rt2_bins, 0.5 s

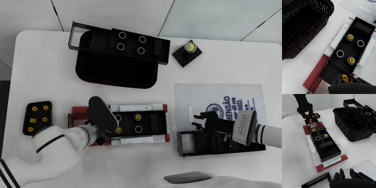R 215 -100 109, 27 65 -71, 92 -39 0, 15. L 192 240 109, 15 -23 -96, -83 -56 1, 15. Camera 148 208 858, 22 -14 -97, -4 -99 14

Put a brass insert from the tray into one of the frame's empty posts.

0 128 128 128 128 128 128 187 127 73 126 128 127 83 255
